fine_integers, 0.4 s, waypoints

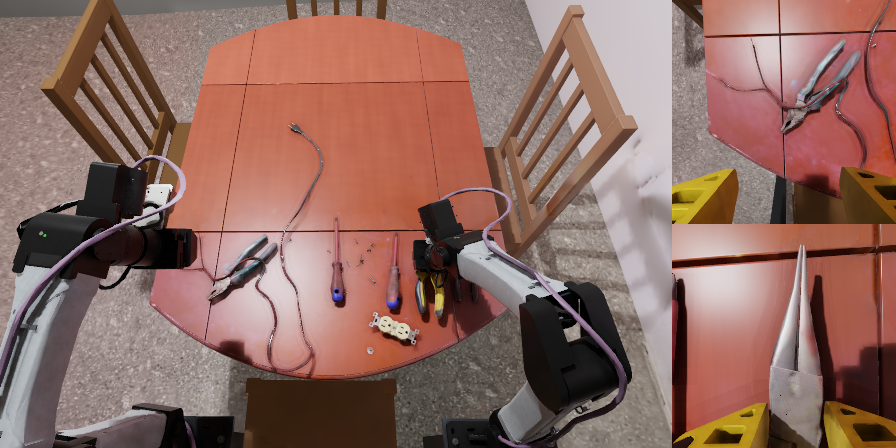R 369 -208 31, 38 1 -93, -2 -100 -2, 27. L 283 281 264, 40 0 -92, 0 -100 0, 53. Camera -8 -20 876, 48 3 -88, 1 -100 -3
36939,-20787,3072,-30652,420,-6015,2741,28289,28143,26433,30719,5,6435,5251

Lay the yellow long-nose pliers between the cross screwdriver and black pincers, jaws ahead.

37234,-20901,1789,-30906,480,-6117,1716,28302,28142,26436,30718,2,6441,5314
